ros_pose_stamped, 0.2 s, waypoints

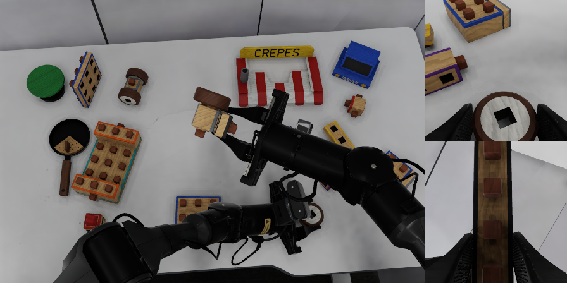R 325 -50 323, 54 80 -27, -80 39 -47, 31. L 244 -228 35, 15 -83 -54, -99 -16 -3, 51. Camera 24 -13 940, 40 -2 -92, -6 -100 0
right_pose: {position: {x: 0.3254, y: -0.0504, z: 0.3225}, orientation: {x: -0.536, y: 0.588, z: 0.140, w: 0.589}}
right_gripper: {position: 0.0312}
left_pose: {position: {x: 0.2438, y: -0.2279, z: 0.0351}, orientation: {x: 0.663, y: -0.573, z: 0.374, w: 0.303}}
left_gripper: {position: 0.0507}

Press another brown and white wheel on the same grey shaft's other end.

right_pose: {position: {x: 0.3253, y: -0.0503, z: 0.3225}, orientation: {x: -0.536, y: 0.588, z: 0.141, w: 0.590}}
right_gripper: {position: 0.0000}
left_pose: {position: {x: 0.2439, y: -0.2132, z: 0.0698}, orientation: {x: 0.638, y: -0.587, z: 0.397, w: 0.302}}
left_gripper: {position: 0.0098}
